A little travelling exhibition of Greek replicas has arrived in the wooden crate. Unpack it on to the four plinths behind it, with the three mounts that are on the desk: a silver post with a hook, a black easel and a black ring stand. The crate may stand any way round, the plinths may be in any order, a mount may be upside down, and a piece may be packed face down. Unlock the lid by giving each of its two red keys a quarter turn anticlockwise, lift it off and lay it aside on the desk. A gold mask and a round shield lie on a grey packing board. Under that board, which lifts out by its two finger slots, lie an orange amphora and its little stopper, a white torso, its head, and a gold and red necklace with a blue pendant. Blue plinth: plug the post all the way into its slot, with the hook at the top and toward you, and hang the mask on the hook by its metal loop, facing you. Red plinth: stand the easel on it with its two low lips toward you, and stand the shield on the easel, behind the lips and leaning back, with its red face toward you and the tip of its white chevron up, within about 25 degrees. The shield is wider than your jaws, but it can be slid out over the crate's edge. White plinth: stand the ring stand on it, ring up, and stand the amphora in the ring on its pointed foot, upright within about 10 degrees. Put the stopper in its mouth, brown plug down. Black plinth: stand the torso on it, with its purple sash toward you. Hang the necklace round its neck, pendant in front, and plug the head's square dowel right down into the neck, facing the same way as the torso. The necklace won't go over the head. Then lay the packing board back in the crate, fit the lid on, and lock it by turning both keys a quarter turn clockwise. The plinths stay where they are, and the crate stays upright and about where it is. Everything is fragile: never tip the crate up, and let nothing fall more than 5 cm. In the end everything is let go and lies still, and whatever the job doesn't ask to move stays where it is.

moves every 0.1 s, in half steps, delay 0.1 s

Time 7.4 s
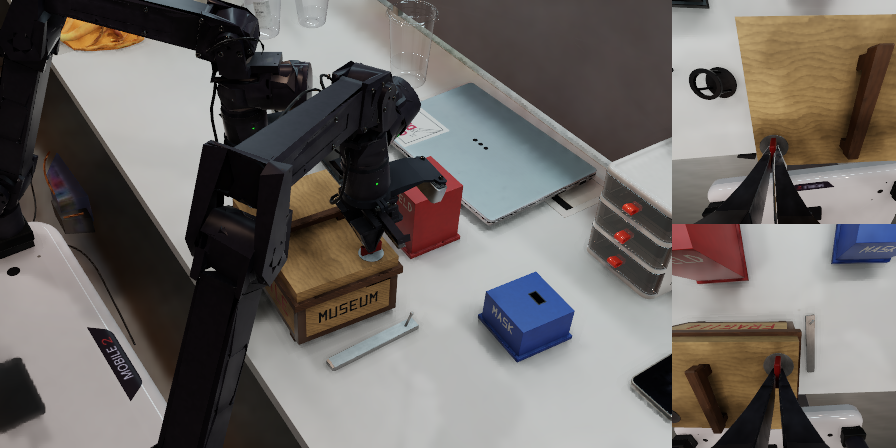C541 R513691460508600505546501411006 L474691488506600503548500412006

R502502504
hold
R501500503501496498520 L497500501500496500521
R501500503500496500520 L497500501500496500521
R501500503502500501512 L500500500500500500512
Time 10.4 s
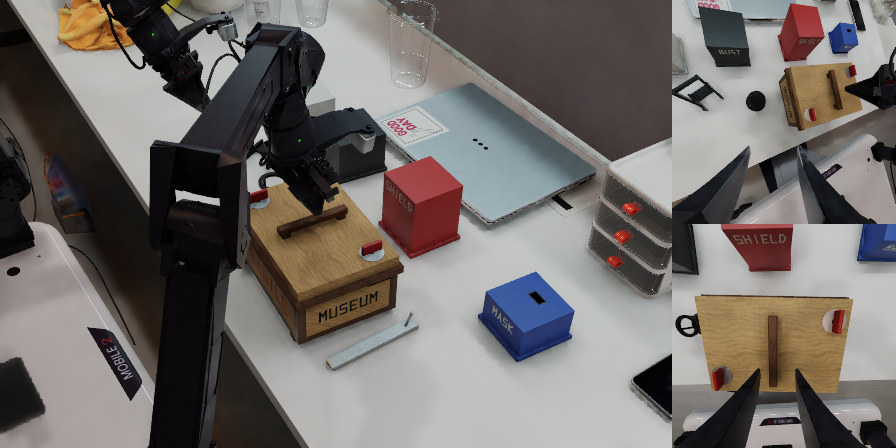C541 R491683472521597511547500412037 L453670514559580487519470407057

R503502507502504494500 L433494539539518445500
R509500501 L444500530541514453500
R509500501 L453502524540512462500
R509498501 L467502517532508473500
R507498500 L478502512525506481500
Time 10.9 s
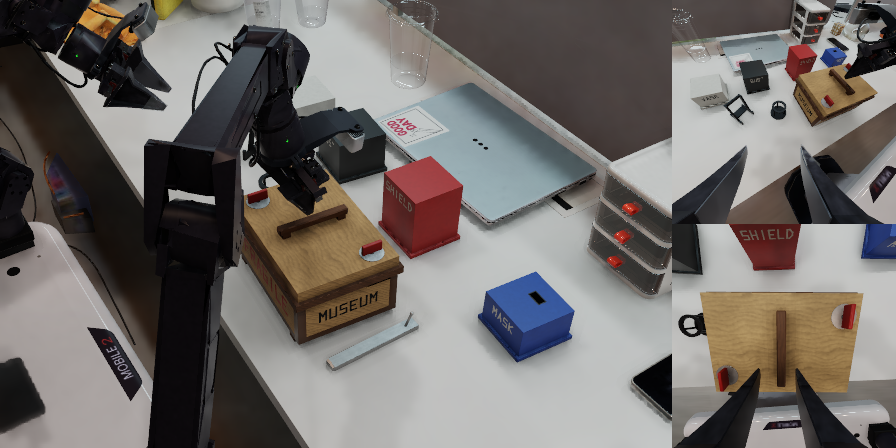C541 R491683473522597511546499411037 L437671522581559502508493401059

R504498501 L493498507513504487500
L503494502507504493500
L507492500503504495500
L506496499
L504496501
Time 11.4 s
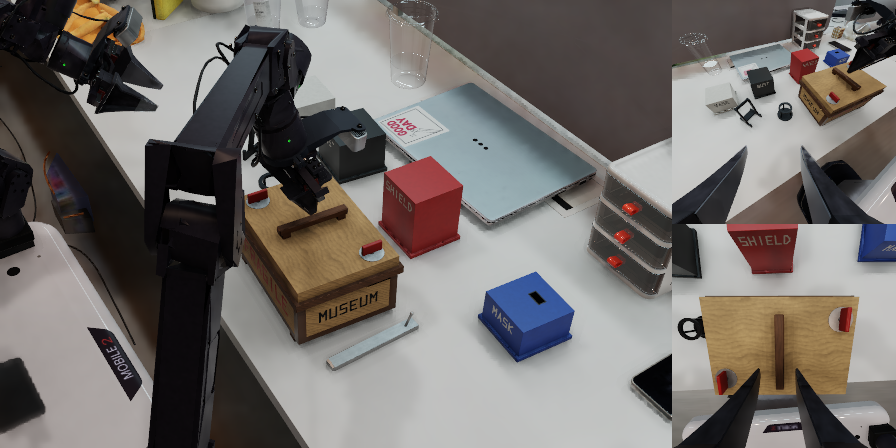C541 R492683473523597511546499411037 L436672523583555505507498400059

L504496501
L504496501
hold
hold
hold
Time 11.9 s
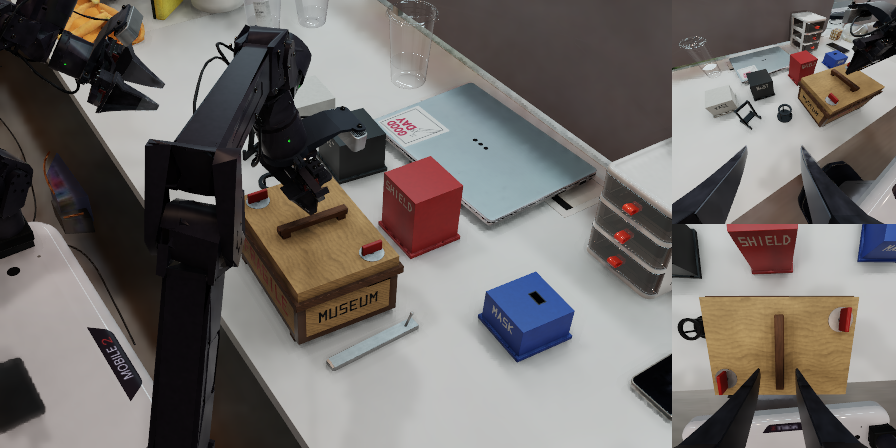C541 R492683473523597511546499411037 L436671523584554504505499400059

hold
R506516506503498499500
R512534511
R512536511
R509532508
R505526503
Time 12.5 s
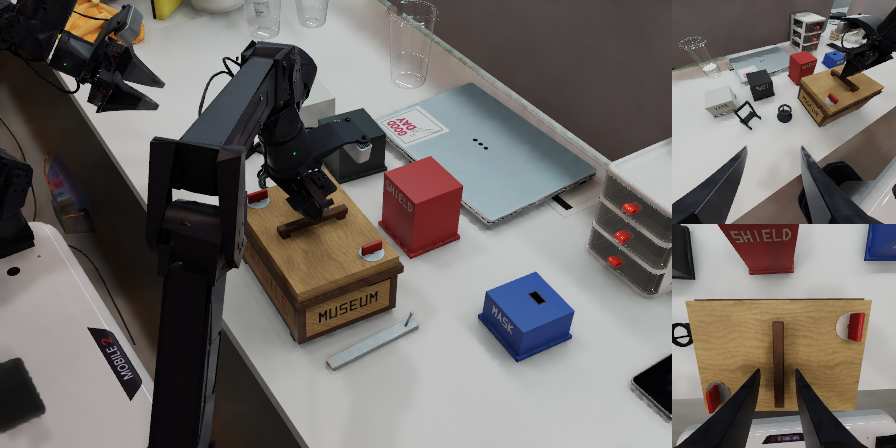C541 R494690474524596511545499411037 L436671523584554504505499400059

R501520503499498502500
R501508503499498502492
R499504502499498502492
R499504502499498502495
hold
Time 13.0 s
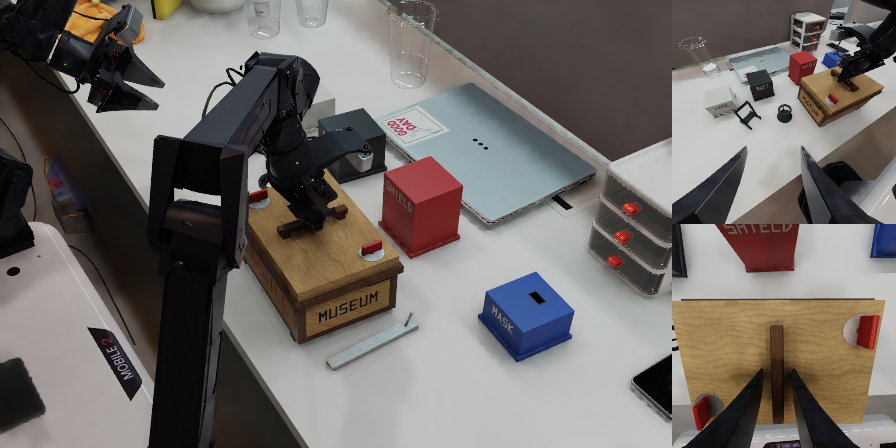C541 R494692474524596511545499411030 L436671523584554504505499400059

hold
hold
R497500501500500500488
R497500501500500500488
R500500500500500500493
hold
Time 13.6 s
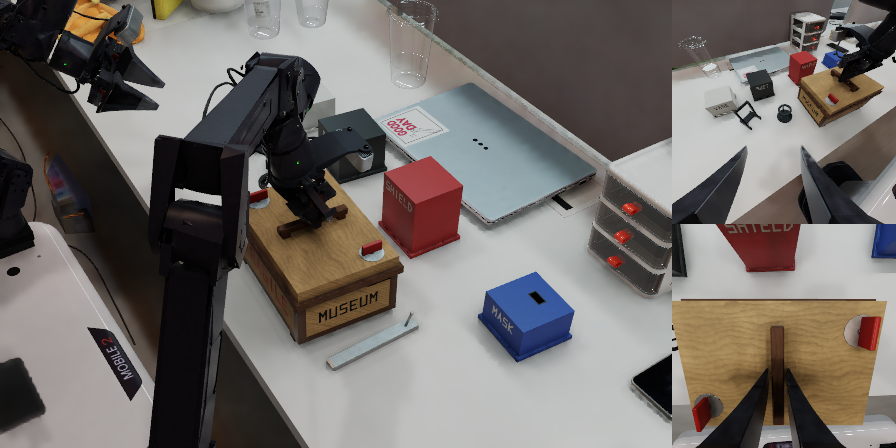C541 R494692474524597511546499411019 L436671523584554504505499400059

hold
hold
hold
R500500500500500500482
R500500500500500500482
R500500500500500500489
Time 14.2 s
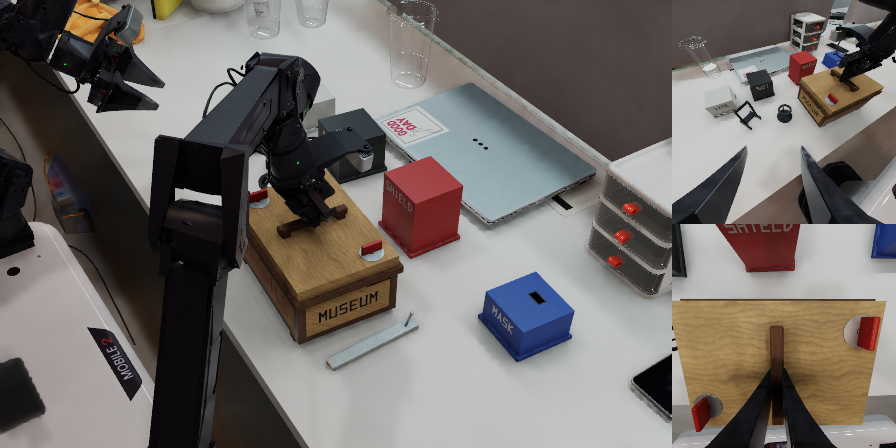C541 R494692474524597511546499411012 L436671523584554504505499400059

R500500500502500501489
R500500500500500500489
R496488495
R497476491496500502490
R499462494499500502490
R500452500
R502468504
R500486500
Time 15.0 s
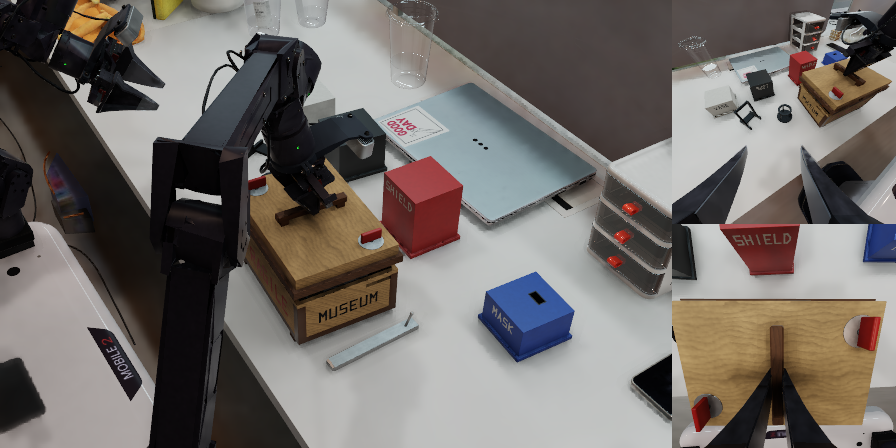C541 R494685475523597511546500411012 L436671523584554504505499400059

hold
hold
R502496501
R502494501
R502496501
R502496501
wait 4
R511480469500498500490
R522460438498496503490
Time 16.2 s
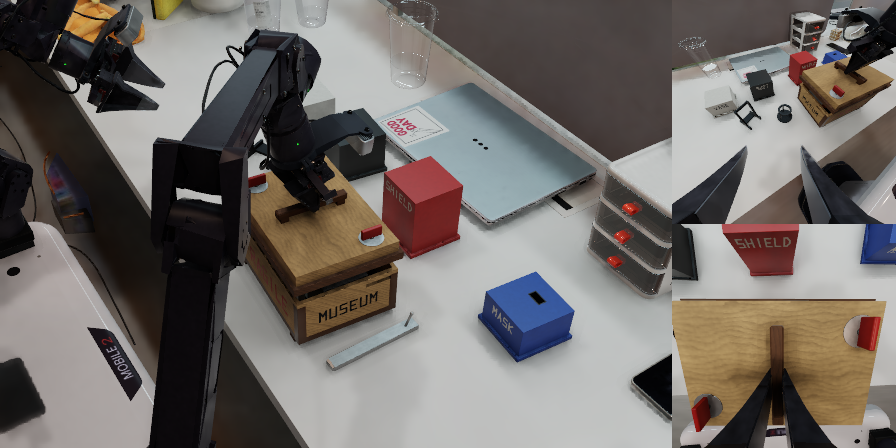C541 R494685473523597510547498412012 L436671523584554504505499400059

R539456406498496503490
R550466389497496505490
R552486383498496506490
R554498387501496506490
R556510391502494504490
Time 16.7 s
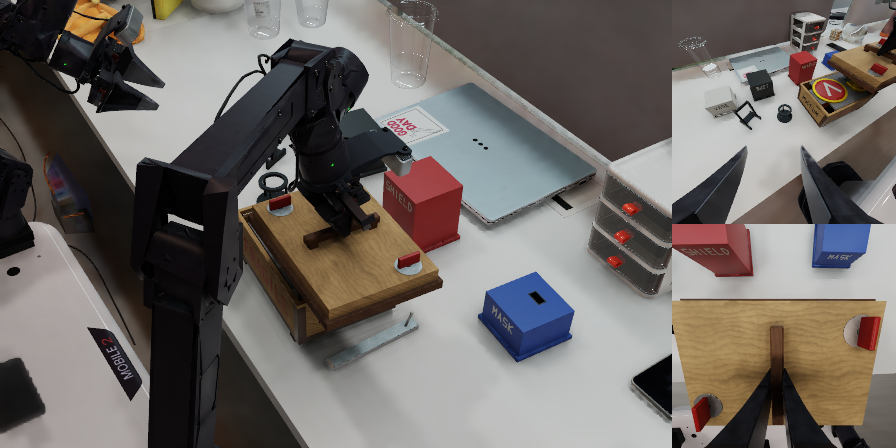C541 R506677446521597509547499412012 L436671523584554504505499400059

R558518395503494502490
R558526395504494501490
R559532397506494499490
R561542401504494498490
R562548407505492496490
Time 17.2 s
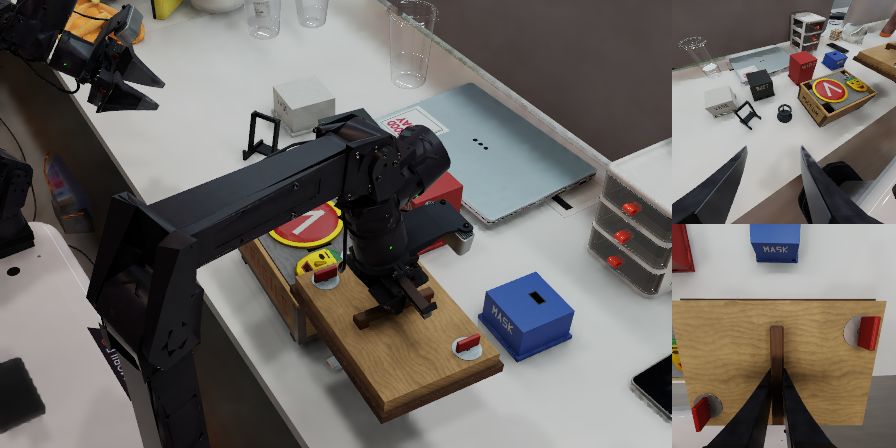C541 R522683418521597510547499411012 L436671523584554504505499400059

R564556408505494496490
R563558410506494494490
R558564416505496496490
R552566422505496496490
R542562441506498499490
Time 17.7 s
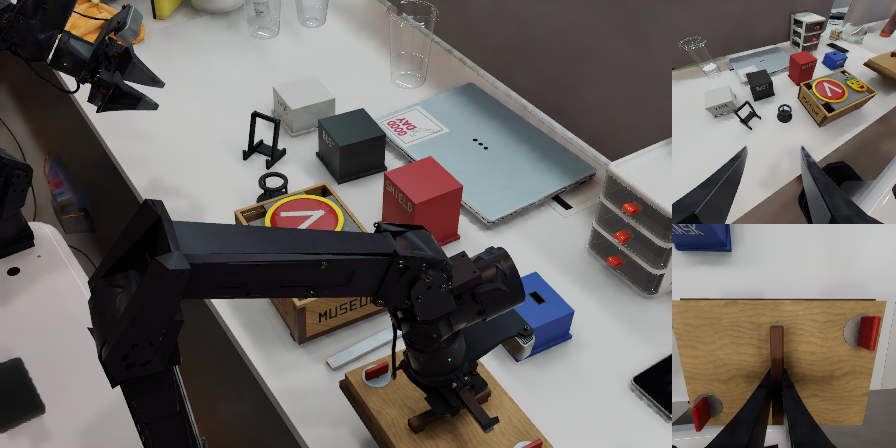C541 R535697393524597510545497411012 L436671523584554504505499400059

R533556455506500499490
R519546482506498499490
R507544500507498500490
R499536509506498502490
R496532509506498502490
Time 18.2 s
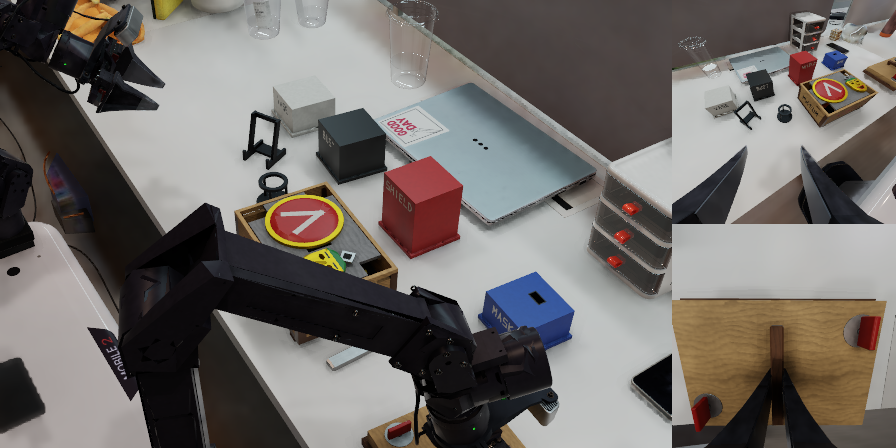C541 R539708386524597509545497411012 L436671523584554504505499400059

R497518508506498502490
R499510509506498502490
R499508509
R499506509
R499506509
R498506506
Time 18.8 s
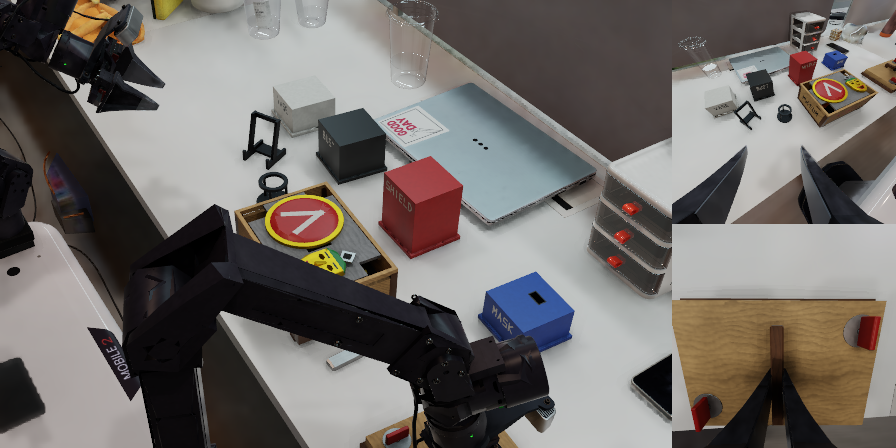C541 R539710387524596510545498411012 L436671523584554504505499400059

R499506504
R499504502
R499504502
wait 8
R499502502500500500527
R499502502500500500527
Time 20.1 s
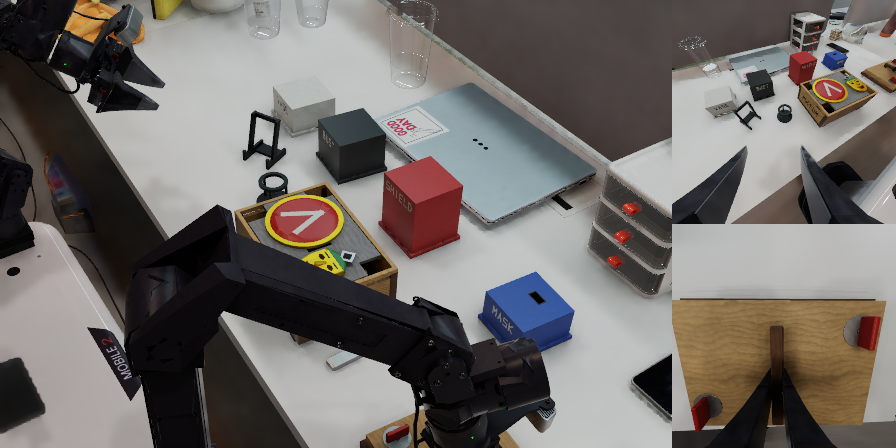C541 R539710387525596512546499411018 L436671523584554504505499400059

R497500501499500502520
R497498498
R497498498
hold
hold
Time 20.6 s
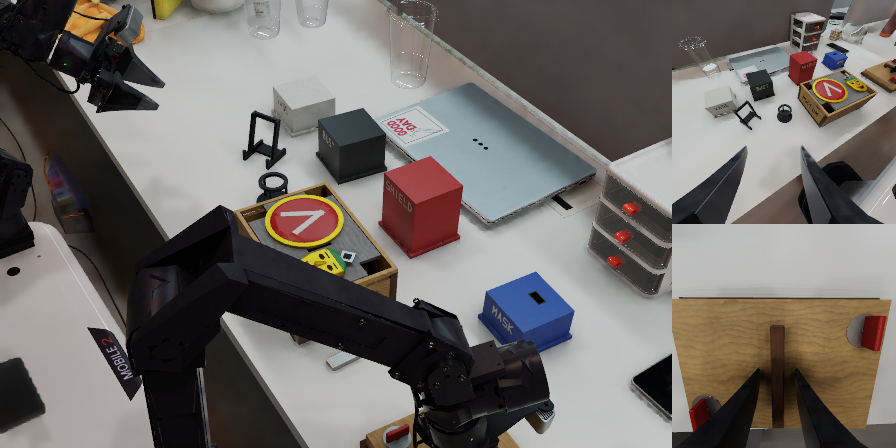C541 R539711387524596512546500411037 L436671523584554504505499400059

R492472502502498501500 L521516531499476509500
R481446504505494503500 L540530563498452518500
R474414517517486492500 L556542578498438518500
R469400528529478481500 L564544574499436512500
R448398542540470469513 L573546568502434504507
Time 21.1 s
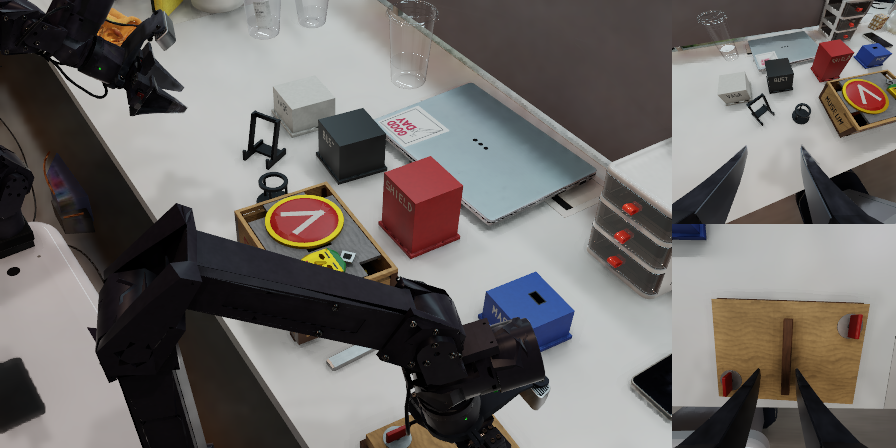C541 R535696390528593522552505415037 L447680532573564525532500405059

R430404552544464462513 L576546570505430496507
R411420558544460460516 L574548566508428488506
R403432558540458457511 L571548559512428482500
R408446552533460457506 L558540546514436478500
R418454544528464458500 L545530537517444475500
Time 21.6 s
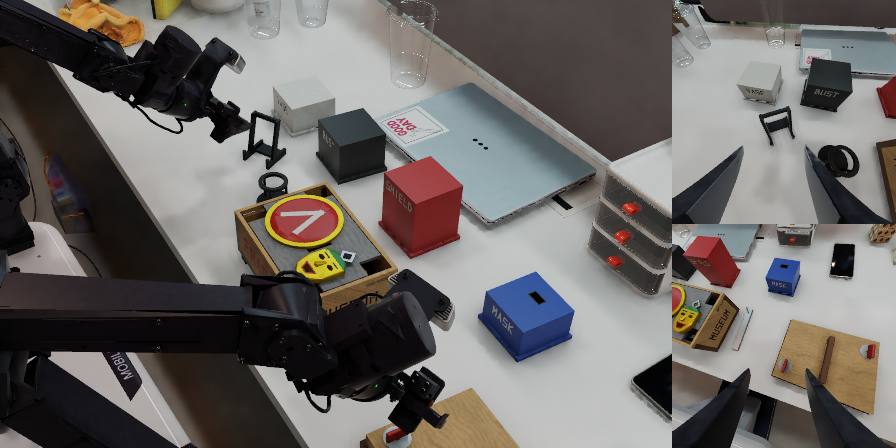C541 R515677401543567560576508436059 L464696543553561559573503431068

R437468533521474468500 L528516526514460478500
R455476525516480477500 L517510518511470483500
R478488514508490488500 L506498513508482488500
R493494507503494495500 L499492512504490493500
L496490509504492498500
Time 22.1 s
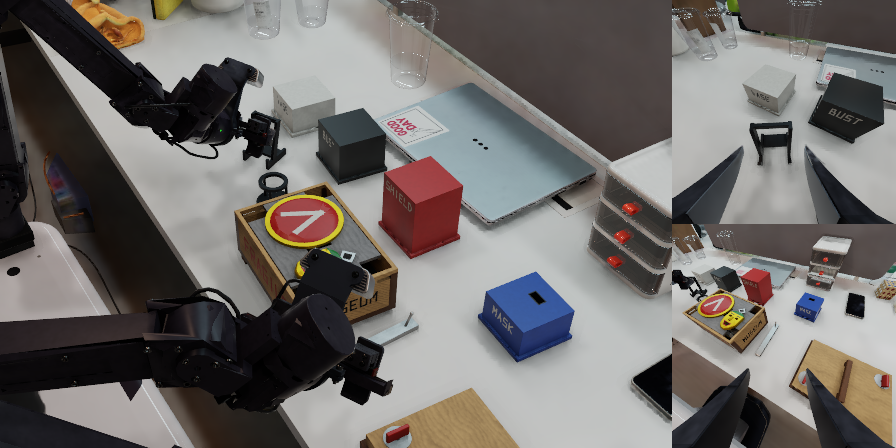C541 R505672406545554571584501446059 L469700545548552571583498445068

L493494507503494499500
L493494507504494501500
L493496507504494501500
L494496506
L496498502
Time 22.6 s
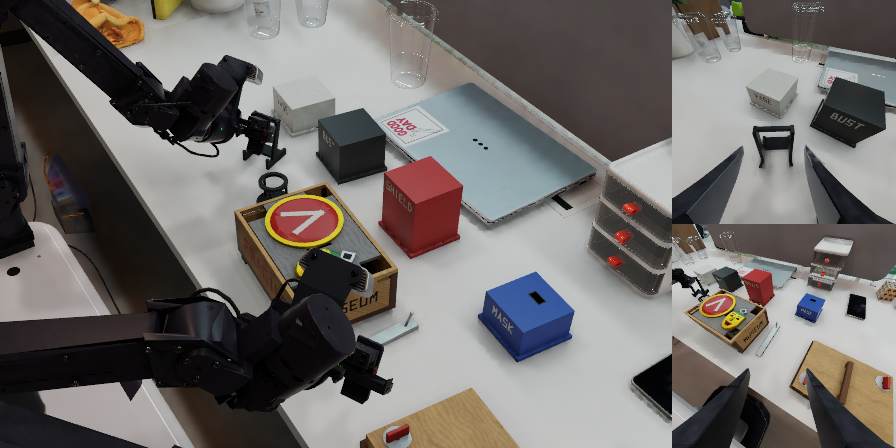C541 R505672406544553572585501447059 L469700546546551573585499447068

hold
hold
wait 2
L511506512
L522512524499500497500
L524516528
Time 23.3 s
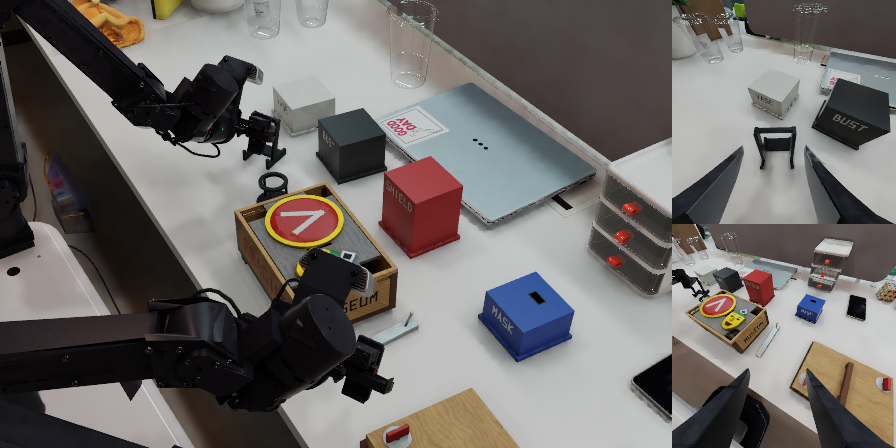C541 R505672406544553572585500447059 L470701549545551574586499449068

L523516523
L518512517
L516510513499502502500
L512506508
L506504502
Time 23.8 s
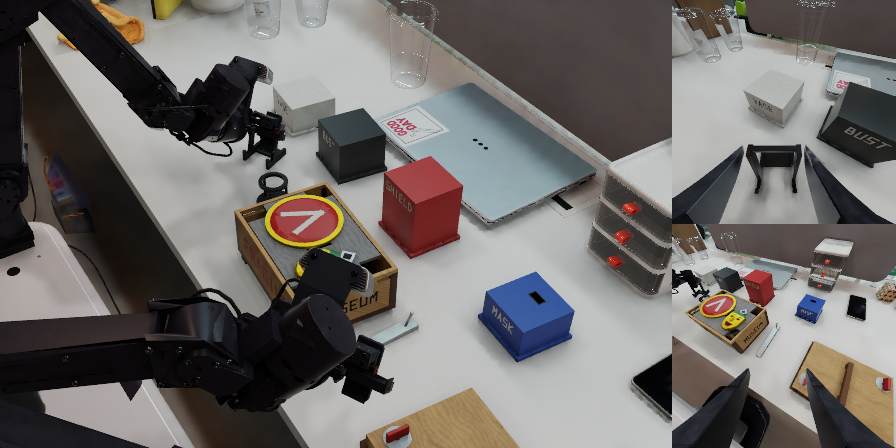C541 R505672406544553572585500447059 L473704553544551574586498449068

L503502499
L504502498
L504502498
L503502499499504502491
L503504499499504502491
L501502498500502500495
hold
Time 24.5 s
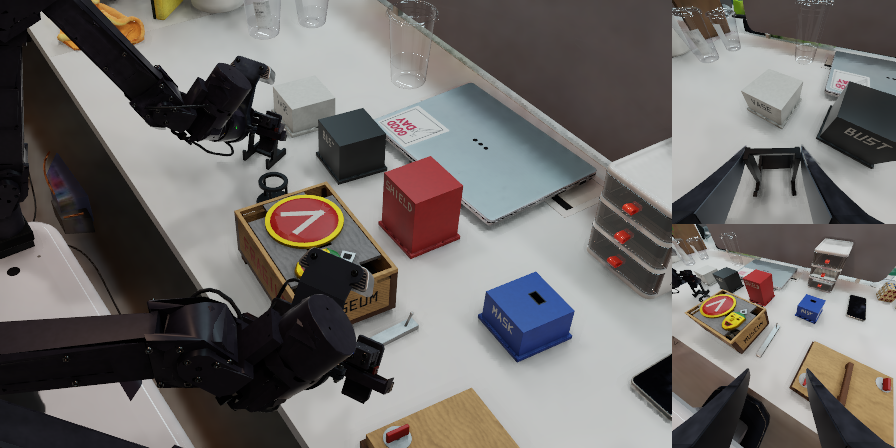C541 R505672406544553572585500447059 L473704553545551573585499448060

hold
hold
L500500500500500500460
L500500500500500500460
L500500500500500500460
L500500500500500500460
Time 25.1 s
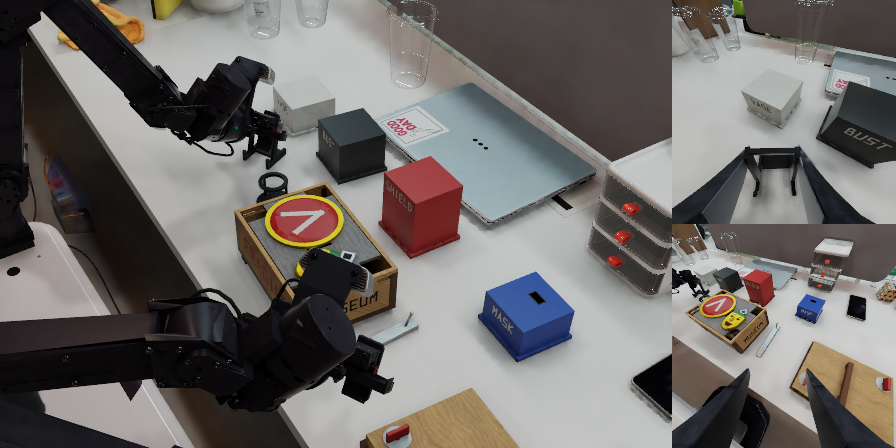C541 R505672406544553572585500447059 L473704553545551573585499448053

L500500500500500500460
L498490499499500502490
L494482498498500503490
L498464499
L505446503502500497490
